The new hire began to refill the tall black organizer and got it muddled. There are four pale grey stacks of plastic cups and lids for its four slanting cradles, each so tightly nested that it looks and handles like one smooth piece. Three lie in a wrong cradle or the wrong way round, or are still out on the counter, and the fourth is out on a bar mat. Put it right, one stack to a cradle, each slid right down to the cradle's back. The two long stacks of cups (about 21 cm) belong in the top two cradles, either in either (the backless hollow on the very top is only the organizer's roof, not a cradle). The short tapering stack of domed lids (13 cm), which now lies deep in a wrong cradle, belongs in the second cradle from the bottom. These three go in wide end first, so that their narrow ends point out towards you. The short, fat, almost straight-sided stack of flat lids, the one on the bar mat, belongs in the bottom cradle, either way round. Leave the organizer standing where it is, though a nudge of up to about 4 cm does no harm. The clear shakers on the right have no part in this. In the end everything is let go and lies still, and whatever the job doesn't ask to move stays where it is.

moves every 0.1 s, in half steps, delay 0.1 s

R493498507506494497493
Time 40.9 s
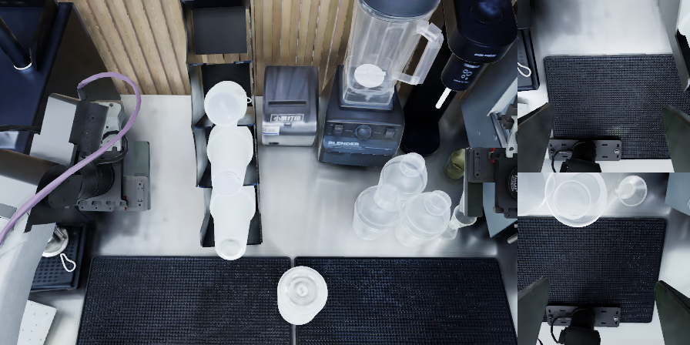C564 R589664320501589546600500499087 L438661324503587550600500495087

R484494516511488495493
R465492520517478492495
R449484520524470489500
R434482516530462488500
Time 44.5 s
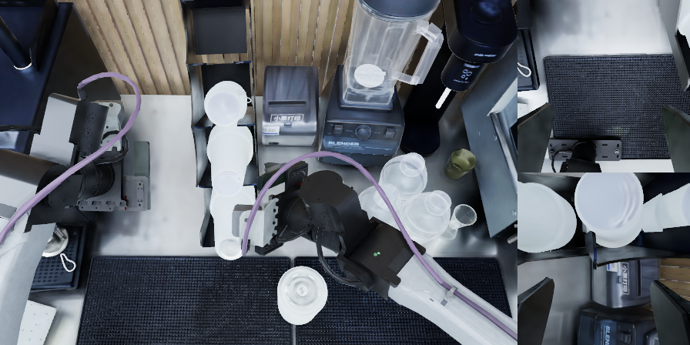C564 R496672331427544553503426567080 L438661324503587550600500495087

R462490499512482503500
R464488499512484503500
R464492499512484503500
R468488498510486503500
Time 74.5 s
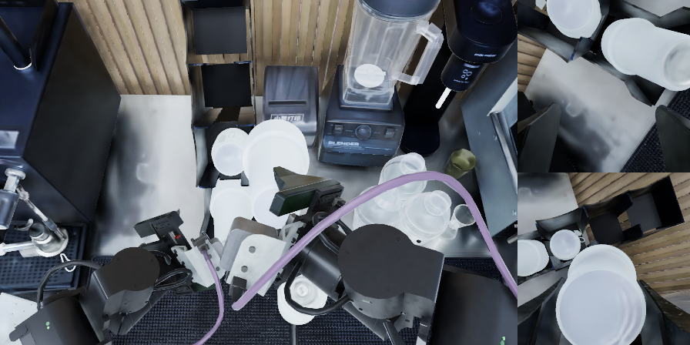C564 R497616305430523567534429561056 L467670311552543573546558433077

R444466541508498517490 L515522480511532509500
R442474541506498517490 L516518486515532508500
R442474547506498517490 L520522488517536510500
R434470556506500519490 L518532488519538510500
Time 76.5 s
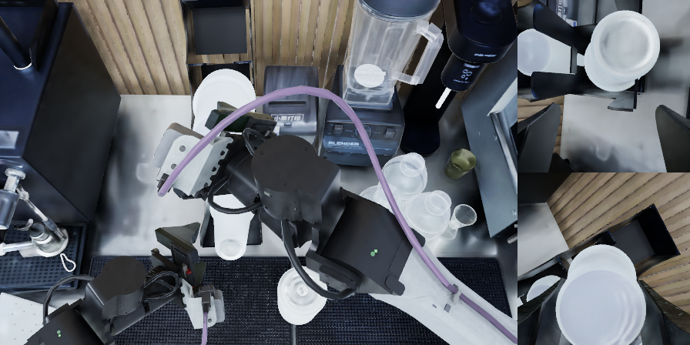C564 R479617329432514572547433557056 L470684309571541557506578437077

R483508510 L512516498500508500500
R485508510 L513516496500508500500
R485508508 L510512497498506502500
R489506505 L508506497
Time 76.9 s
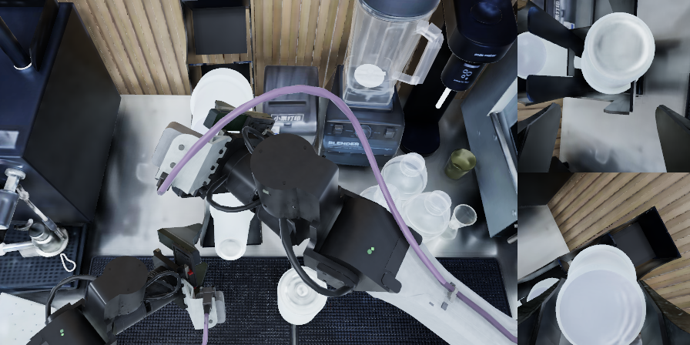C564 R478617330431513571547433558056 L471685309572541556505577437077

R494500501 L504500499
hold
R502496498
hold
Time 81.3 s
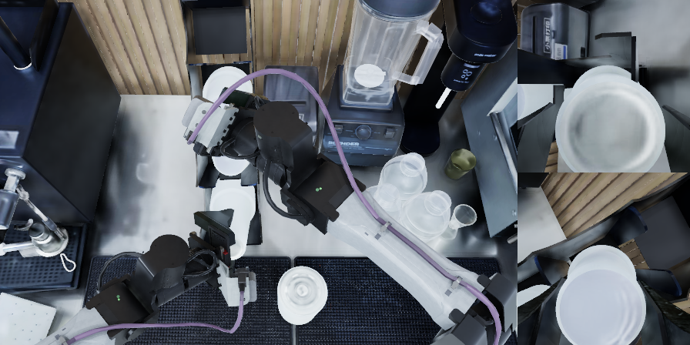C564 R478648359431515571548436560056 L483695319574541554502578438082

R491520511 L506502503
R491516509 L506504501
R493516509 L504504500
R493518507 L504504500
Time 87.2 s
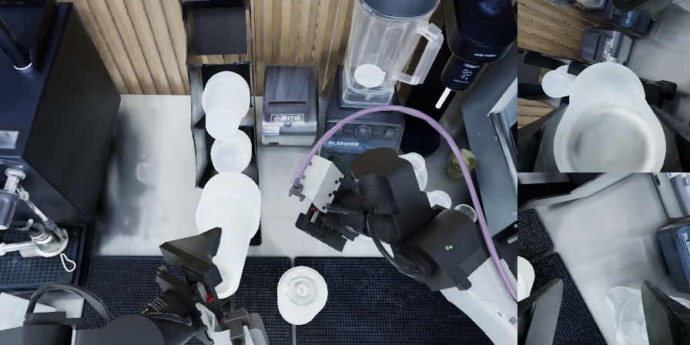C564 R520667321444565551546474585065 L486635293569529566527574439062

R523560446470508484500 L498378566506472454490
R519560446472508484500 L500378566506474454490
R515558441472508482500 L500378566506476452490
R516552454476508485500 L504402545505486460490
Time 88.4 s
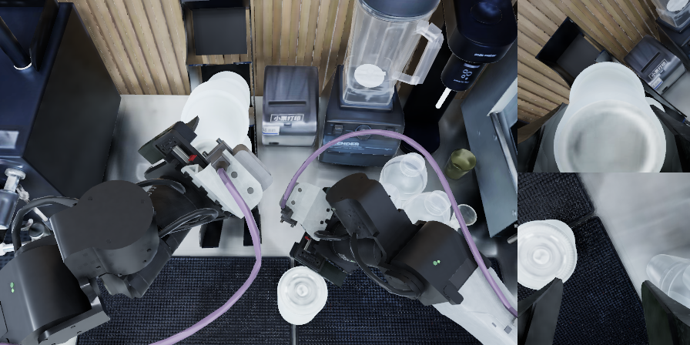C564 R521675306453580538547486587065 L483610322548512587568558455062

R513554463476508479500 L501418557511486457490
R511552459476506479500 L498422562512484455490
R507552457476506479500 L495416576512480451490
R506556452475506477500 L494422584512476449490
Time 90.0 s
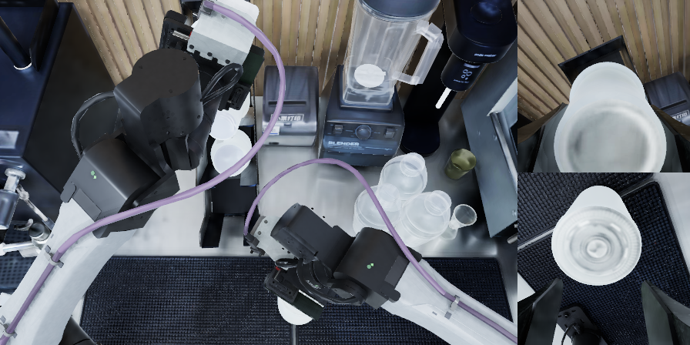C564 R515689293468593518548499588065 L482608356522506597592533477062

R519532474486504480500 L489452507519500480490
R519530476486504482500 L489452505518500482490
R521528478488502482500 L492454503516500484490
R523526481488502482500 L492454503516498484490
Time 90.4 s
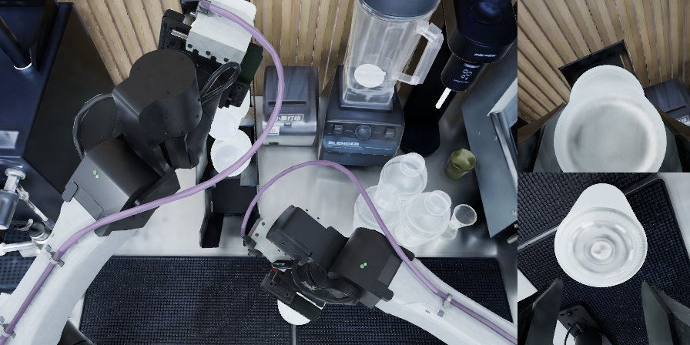C564 R515690292469594517548500587065 L482607356522503597592531478062

R523526481488502482500 L492454503516498484490
R523526481488502482500 L492454503516498484490
R523524481490502485500 L492456501516500484490
R518520482492502487500 L492456501514500486490
R516514486493502489500 L492458497514500488490
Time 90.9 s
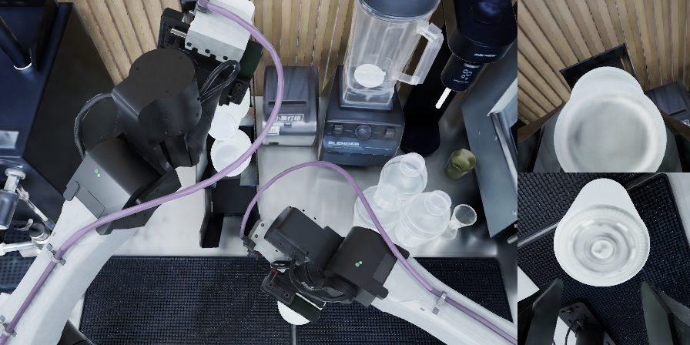C564 R516691292472595515549501587065 L481607357521502598593530479062

R513514490495502491500 L497458494512502487490
R509512495497502494500 L499462492511502489490
R506508499 L497470490507502491490
R502504500 L497476492505502495490
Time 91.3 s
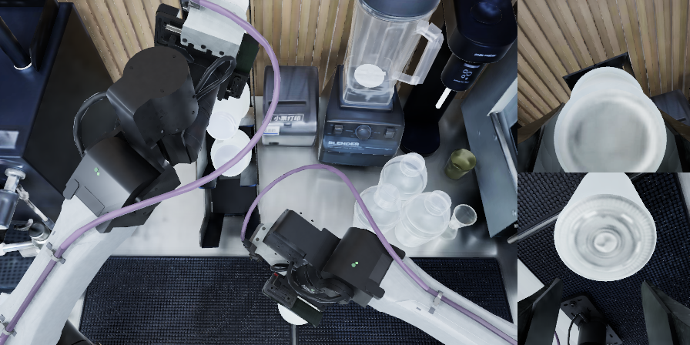C564 R517693290476596513550501587065 L481605358521498598594528480062

L497482492
L497486494
L499496496
hold
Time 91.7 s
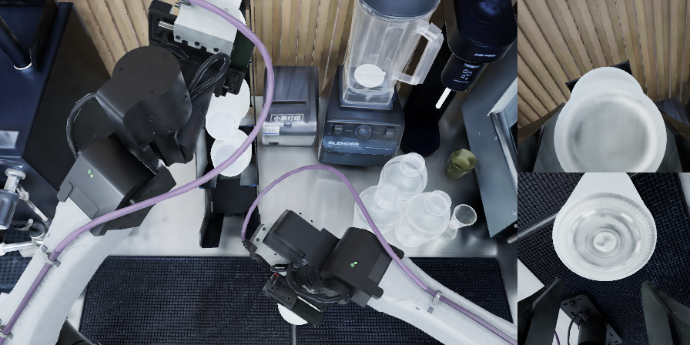C564 R517693290476596513550501587065 L480602357521495598595526481062

L500506500
L502506500
L502506500
L500506500
L500506500
L500506500
L500506500
L500506500
L500506500
R496506503502500502522 L502506502500502498490
R493512507503498504522 L503508506502504496490
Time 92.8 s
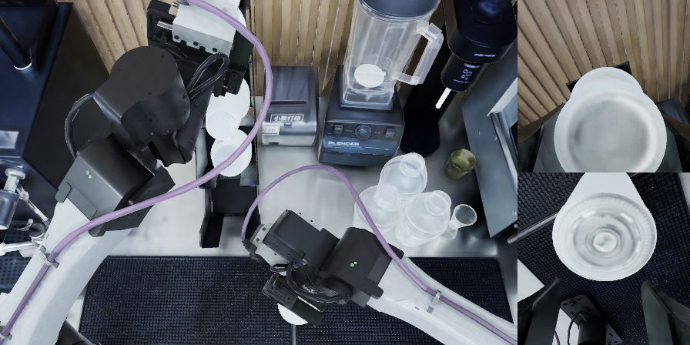C564 R517693290476596513550501587069 L480601357522495597595526480062

R493516507503500504513 L502518514
R489514511505500507500 L503522527504502497490
R484514514505500509500 L503526539507500495490
R482516514507500509500 L504528545509500495490
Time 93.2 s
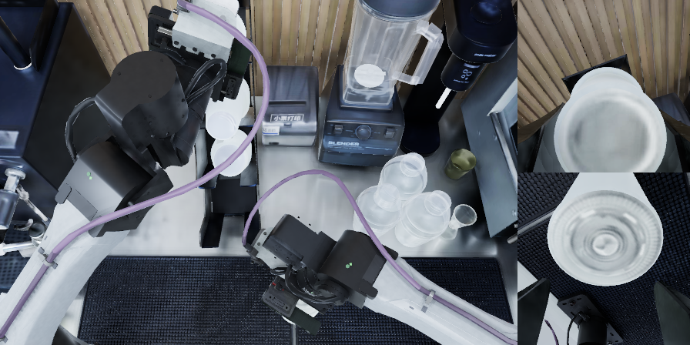C564 R518697289479597511550501587086 L480605358523497597594526478062

R482520514505500509500 L502528545509500495490
R482522516505500507500 L500524544509500493490
R480524516505500507500 L498520544509500493490
R480526518505500507500 L498520544509500493490
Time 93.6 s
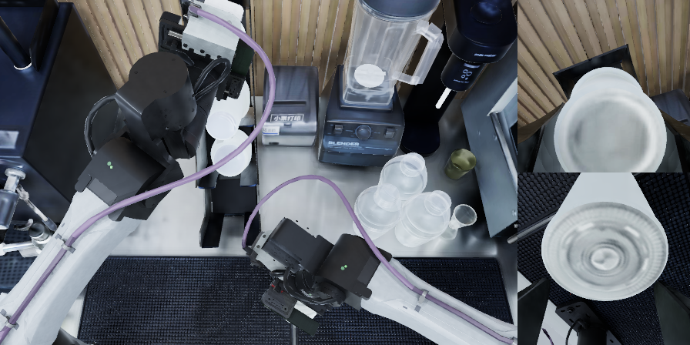C564 R518701290479597511550501587086 L480614365523498597594527478062

R480528516505500507500 L499524542511500495490
R480522516505500507500 L503528541511498495490
R480518516505500507500 L504528535508498497490
R480508516505500507500 L503510525508498497490
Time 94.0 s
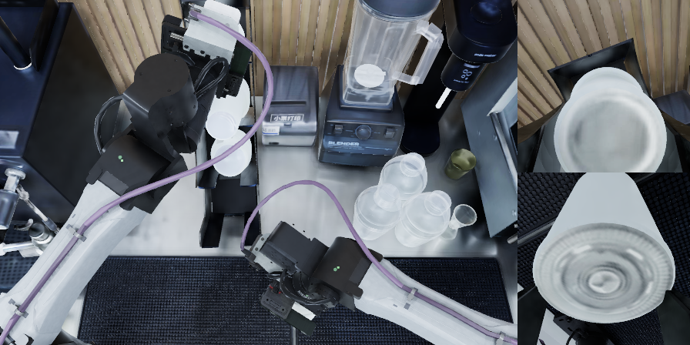C564 R517706290479597511550501587086 L479620370523497597594526479062

R482508514505500507500 L501508522508498497490
R484506512505500507500 L501512522508498499490
R487508510505500507500 L501518524506498499490
R487506510503500504500 L499520524
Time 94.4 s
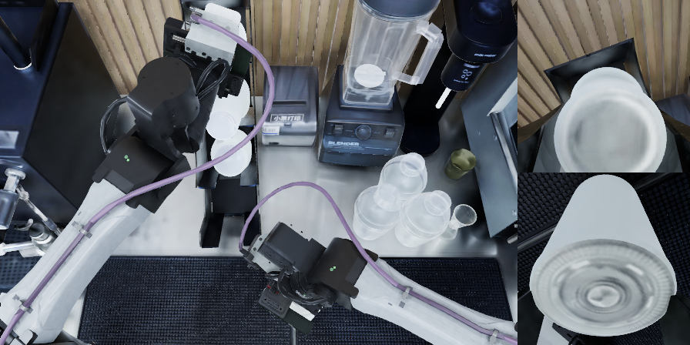C564 R517708291479597511550501587086 L479621371523496597594526479062

R487506510503500504500 L499516524506498499490
R487506510503500504500 L501518524506498501490
R487506510505500507500 L501516522
R487502510505500507500 L501514520
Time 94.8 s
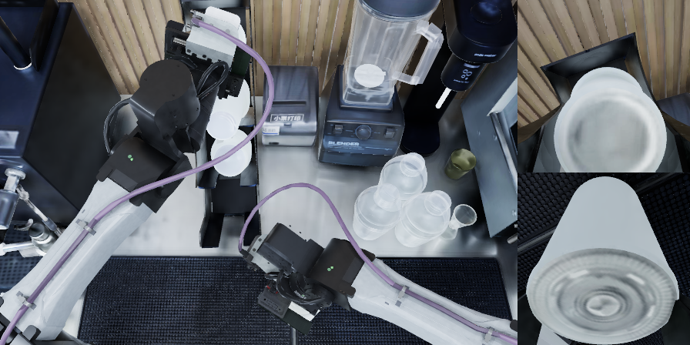C564 R516710291479597511550501587086 L479624373522495597594526479062

R487500510503500506500 L502510518
R487496510505500507500 L502510516
R487496510503500506500 L502510516
R489496509503500504500 L502510516
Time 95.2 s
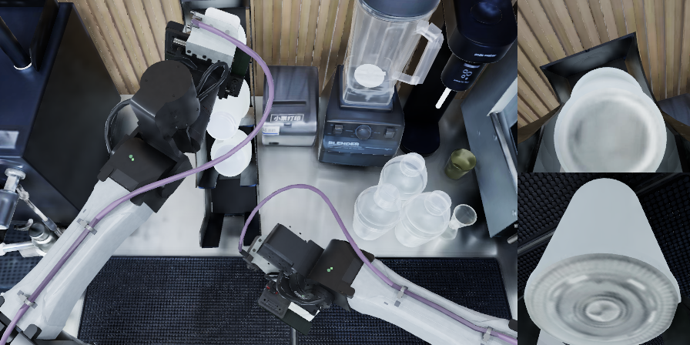C564 R516710291479597511550501587086 L479624373522495597595526480062

R489496509503500504500 L502508514
R489496509 L502508512
R491496507 L505510511
R493496505 L505514511
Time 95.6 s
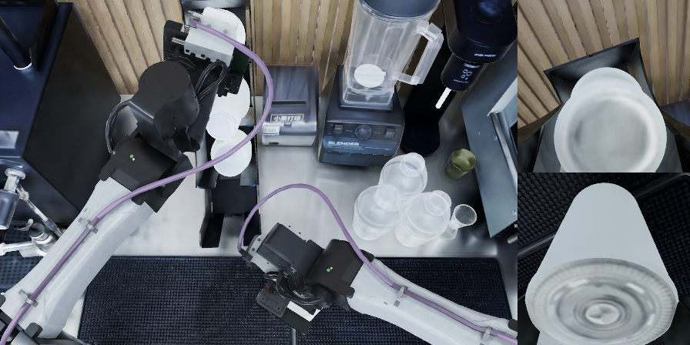C564 R515710292478597512550501587086 L479623374522492597595525481062

R496496503 L505518509
R498496502 L501514506
R498496502 L500508502
R498496502
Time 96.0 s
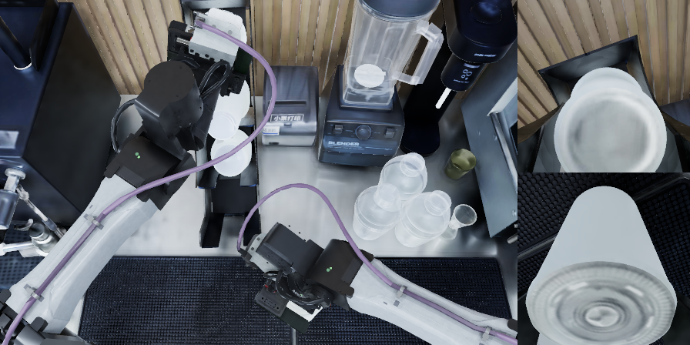C564 R515710292477597512550501587086 L479625375522493597595526481062

R498496502
R498496502
R498496502
R498496502
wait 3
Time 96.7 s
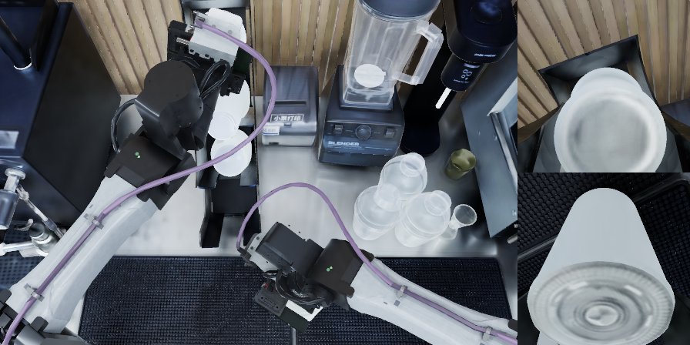C564 R515710292477596513550501587086 L479625375522493597595526481062

hold
R502500500500500500460 L500500498500500500514
R502500500500500500460 L500500498500500500510
R502500498500500500460 L498500498500500500508
R502500498500500500460 L498508498
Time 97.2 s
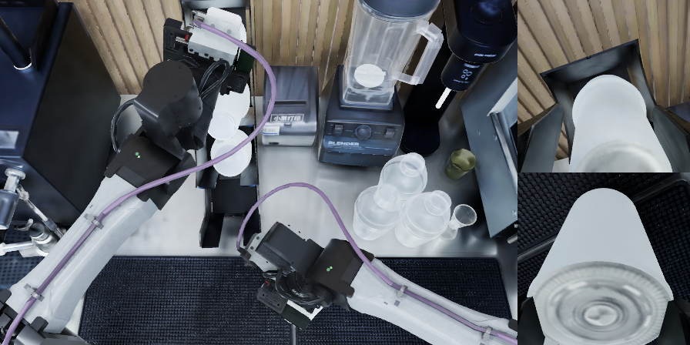C564 R515710292477596513550501587077 L479624375522491597595526481072

R502500500500500500460 L498512498
R502500500500500500460 L498514498494500503500
L498512498494500503500
L498512498494500501500
R513482494499498496490 L492512481496498501500
R524462489495498489490 L484510466
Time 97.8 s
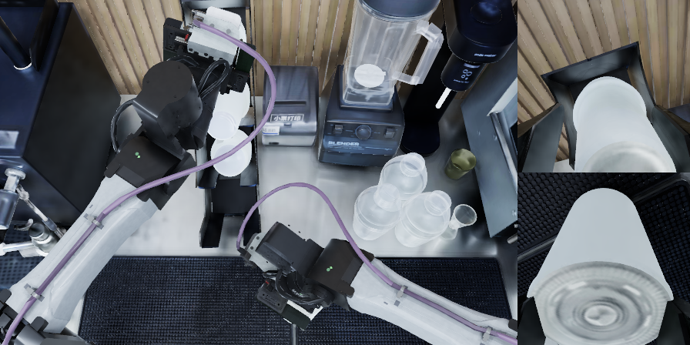C564 R515710292477596513550501587076 L479624375522491597595526481071

R521432491501494488490 L479516439496496501500
R517412492509492489490 L478516421494498501500
R517434492507490489490 L482514435494496501500
R508436485513484490490 L488514438492500503500
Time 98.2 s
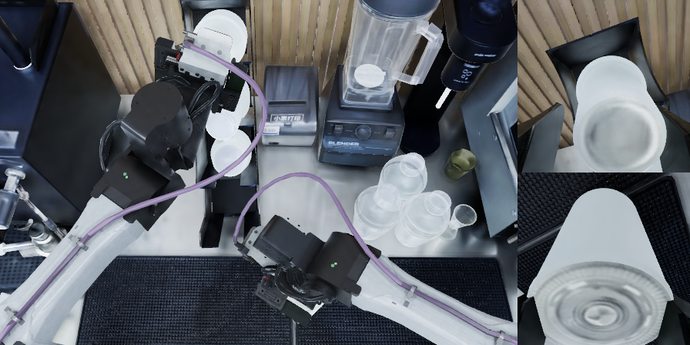C564 R514700293477596516549497587076 L476626367523493597594526480071

R504432480520478488490 L492524438487504504500
R494426481523476491490 L496538439483508506500
R482410484529470492490 L480506449482510502500
R478400485535468490490 L466474464482512500500
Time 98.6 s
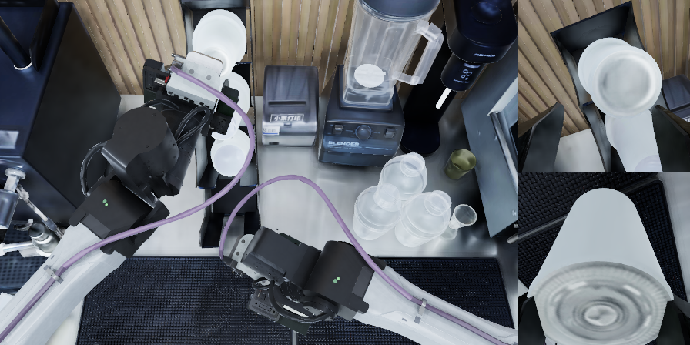C564 R511690290477595522539488591076 L474626357525496597593527477071

R471404488538466489490 L466462480484512498500
R470418494538468487490 L469456486489510495500
R483442504530476484490 L483474488491510495500
R478446513533476482490 L499496490490510497500
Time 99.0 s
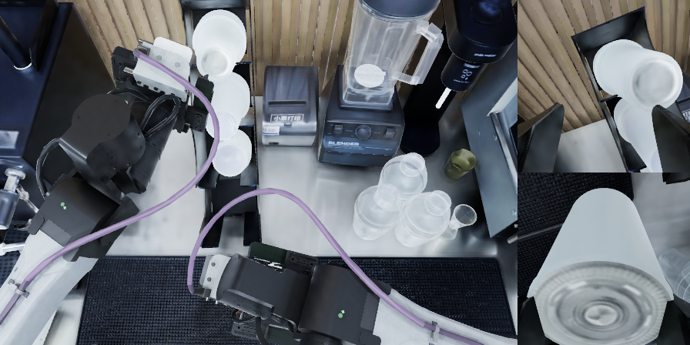C564 R503674287471590534523472593076 L467618355528499596593526473071

R469442518536474482490 L507506493490508499500
R474448517534478486490 L507504493494506497500
R465452524536476486490 L505498495497504496500
R462452533538476485490 L504496497497504496500
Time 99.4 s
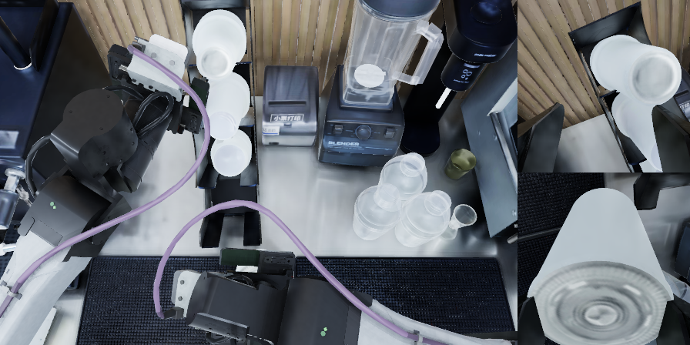C564 R496666287470585543510459590076 L467619354530502595592526470071

R462458533536480486490 L504496497
R455466541538478485490 L502496498
R452470548540476483490
R461474541534482486490
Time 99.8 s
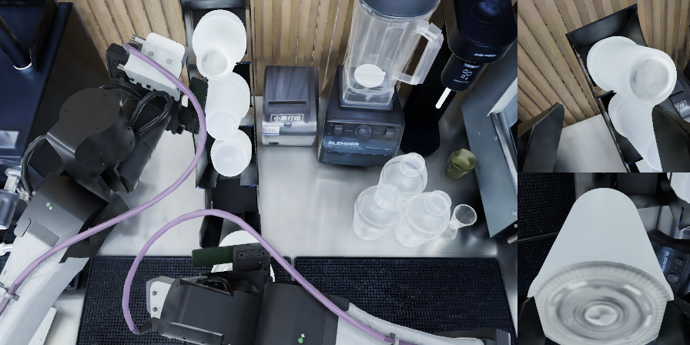C564 R488661292469580551498446584076 L468618354532502595592524469071

R456484543532484490490
R452488546531486492490
R451506550526488499490
R455526555518492504490
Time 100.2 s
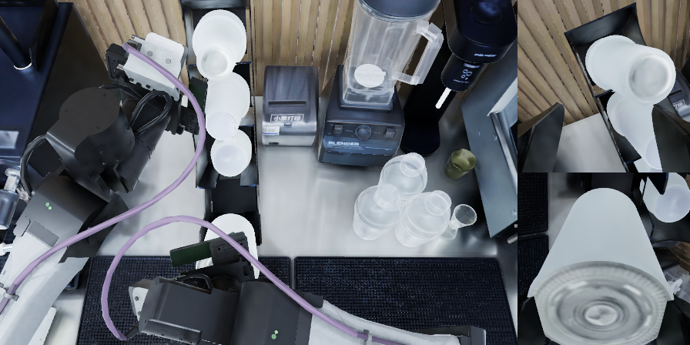C564 R483661296470576557487437577076 L468618354532503595592523468071

R468542559513494506490
R482536564511498509490
R488526561508498513490
R492532562506500513490
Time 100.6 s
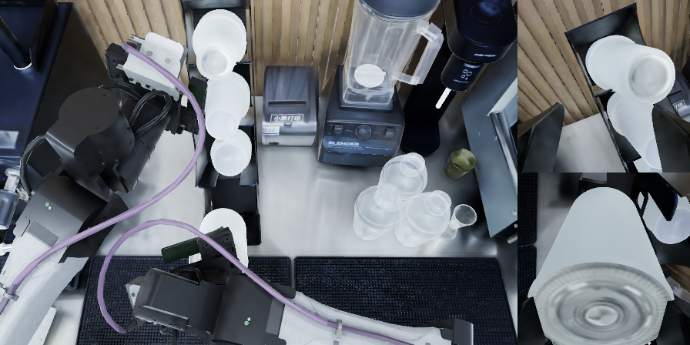C564 R480671302471575559481435574076 L468618354532502595592523468071

R494550568505504507490
R491562573506506503490
R493572576506508499490
R498572566503508492490
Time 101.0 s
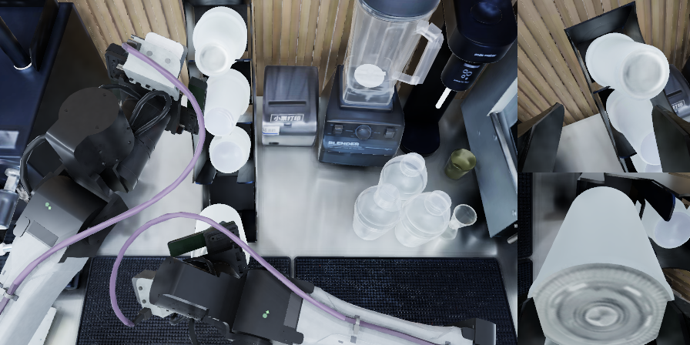C564 R479672305463572559485433573076 L468618354532502595592523468071

R507578559502508486490
R514584550498508482490
R516588548499508480490
R521592545497508477490
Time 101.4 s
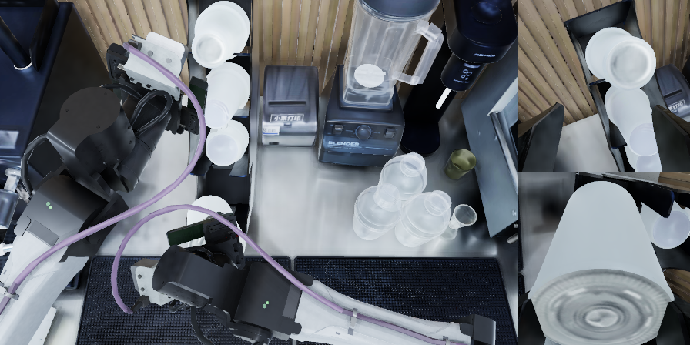C564 R477673309460569561489431571076 L468619354532503595592523468071

R523596543495508475490
R525598539493506475490
R524600535491506473490
R524600533491504473490
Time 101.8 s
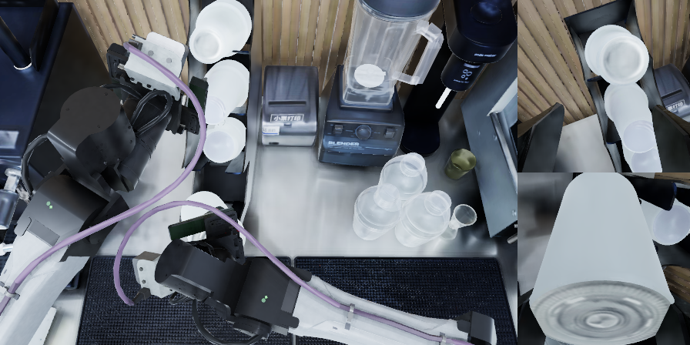C564 R477674312461567563491429570076 L468619354532503595592523468071

R523596527489504472490
R519594523489502474490
R516590516489502474490
R514590514489500476490
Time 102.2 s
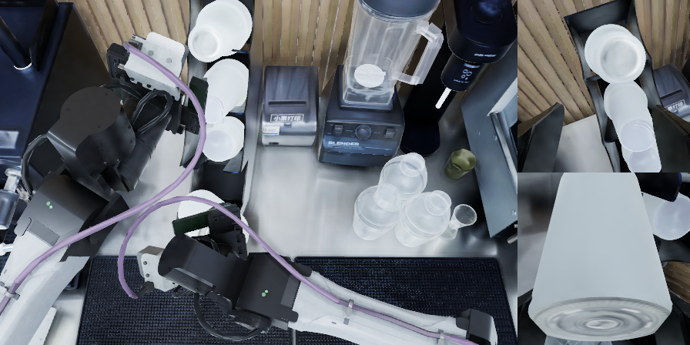C564 R478675314463567564491429570076 L468619354532503595592523468071

R512588514489500476490
R512588514489500476490
R510586513489500476490
R510586513489500476490
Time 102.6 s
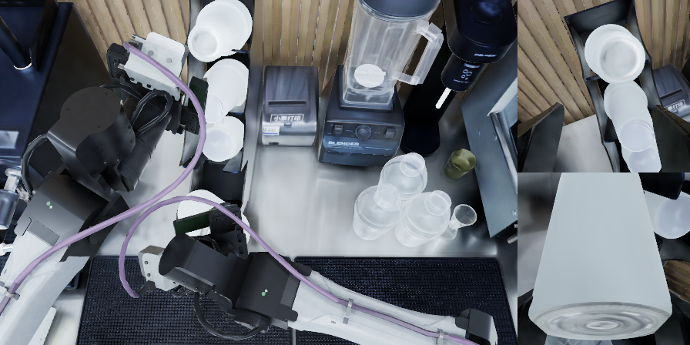C564 R479676315463567564491429570075 L468619354532503595592523468071

R511566509492502483490 L493524493488498500461
R511546507494502487490 L486550486476496499461
R514526502495504489490 L474576479464494499477
R515506496499504494490 L466592469456492498500
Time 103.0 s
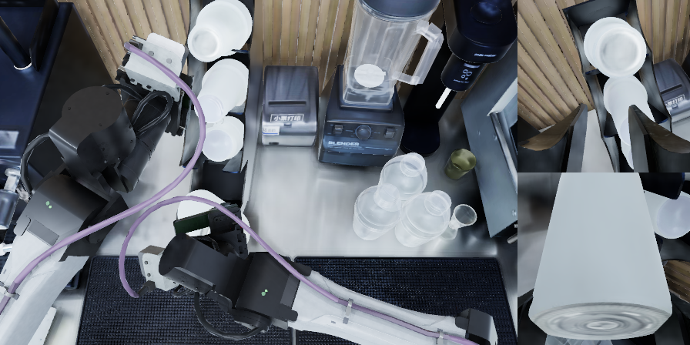C564 R479676315463567564491429570075 L467621354531507595592522468033

R517502494499504494490 L470580470462492499500
R514486482499504494490 L467582462460492497500
R516468472499506494490 L463588455458492497500
R516464466499506494490 L463580455462492497500
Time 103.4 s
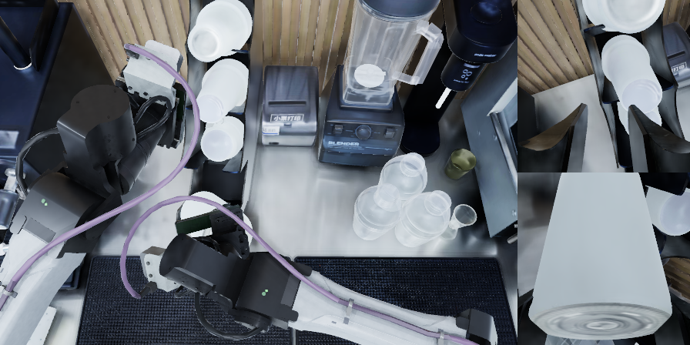C564 R480675314465569563490430571075 L463632352527524593594517469032

R509456463500506496490 L462586451458492497500
R506452465504508499490 L462592449456492497500
R505458474506508499490 L466582453460492497500
R530460471510510497490 L466588449458492497500
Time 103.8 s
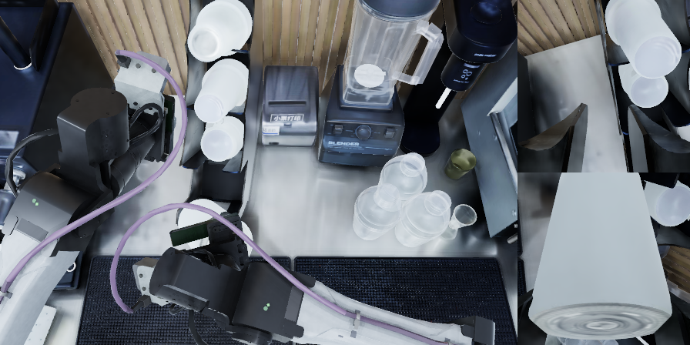C564 R480668307466570562489431571075 L457642349522540589595511472032

R556464469513514494490 L467590445454492496500
R558466475513514496490 L472580450460492497500
R576462473514514498490 L474576452462492497500
R594460474516514498490 L475576455464490498500
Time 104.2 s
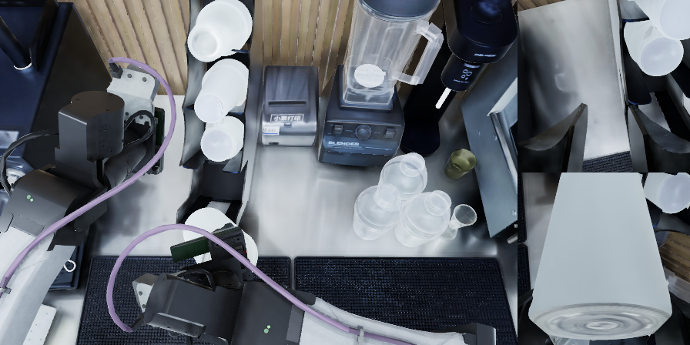C564 R483667302470570565487430570075 L452651345518553582597506475032

R608462471517514496490 L473582456462488497500
R583464480516512500490 L479566461468490498500
R581472482514510500490 L485572456470490500500
R585480480514510498490 L490584450468486500500
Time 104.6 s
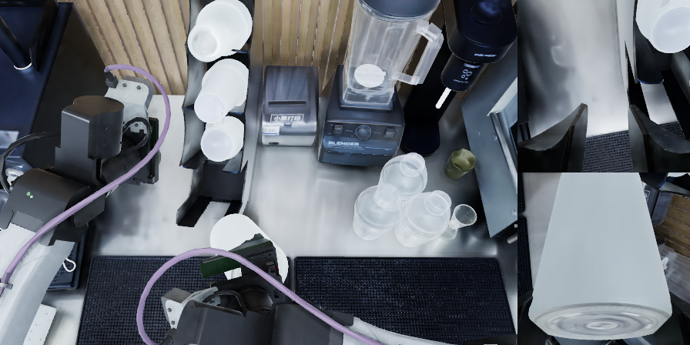C564 R495663297474568569487427567075 L448658342515563576598502479032

R585486478513508496490 L490588448469486502500
R581480482512508498490 L504584438473486503500
R574480487512508498490 L517576432480488501500
R568484488512508498490 L523568428484490502500
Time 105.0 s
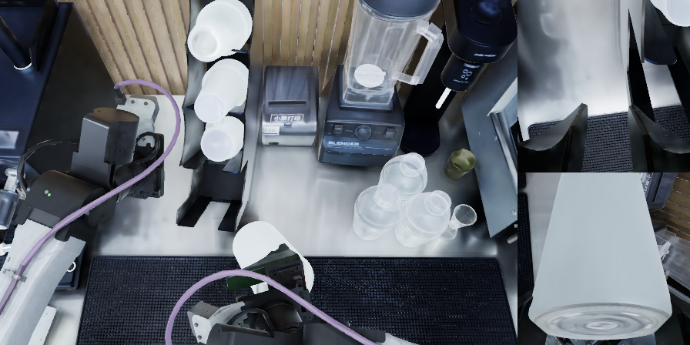C564 R504663292476567570486426566075 L449670337512573568599499483032

R553488495510506497490 L509544447490490503500
R545486498510506499490 L499536460492488503500
R536486502510506499490 L496538465491490505500
R534486502510506499490 L499544464489492507500
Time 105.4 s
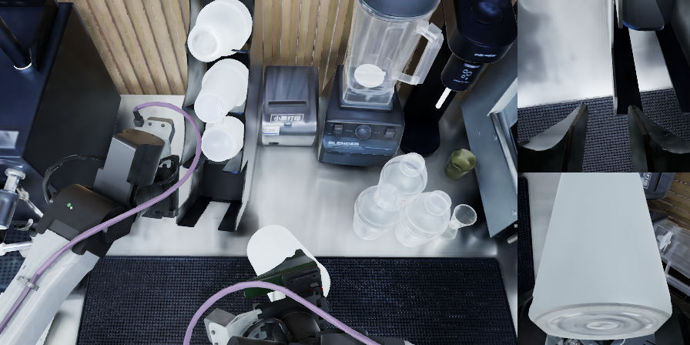C564 R510663291478566571485425565075 L453677331512577563599498484032

R534486502510506499490 L500542466491494507500
R532486502510506499490 L498534471493494507500
R532486502510506499490 L495532473495494507500
R530486502510504501490 L493528477495494505500
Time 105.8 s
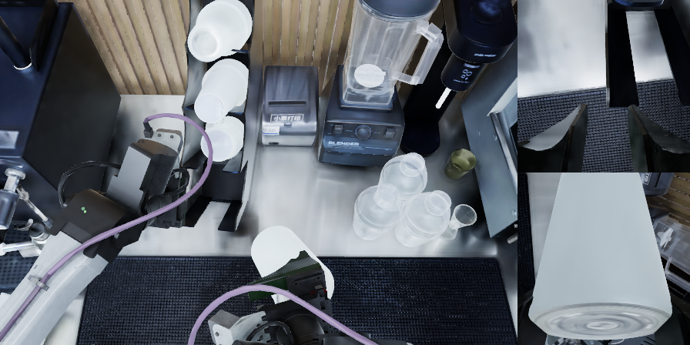C564 R511663290479566572485425564075 L455682328511580560599498485032

R530486504510504501490 L493526479495494505500
R530486504510504501490 L495524479497494506500
R528484503510504501490 L497524479497496506500
R526486503508504499490 L494524481497496506500
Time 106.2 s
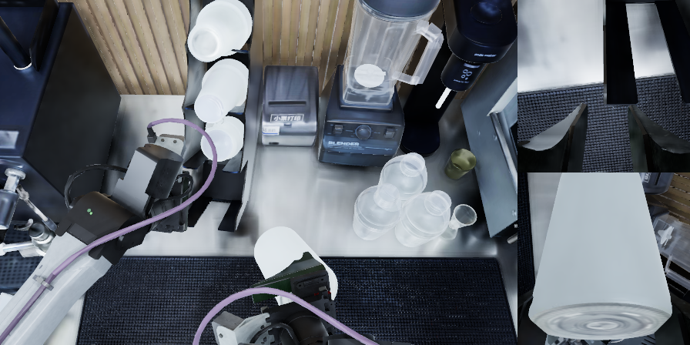C564 R512663290479566572485425564075 L456685326510581558599498485032

R524486505508504499490 L492516487499494506500
R524486505508504499490 L491512489500494504500
R522486505508504501490 L491510489501496504500
R522486505508504501490 L491510489501496504500
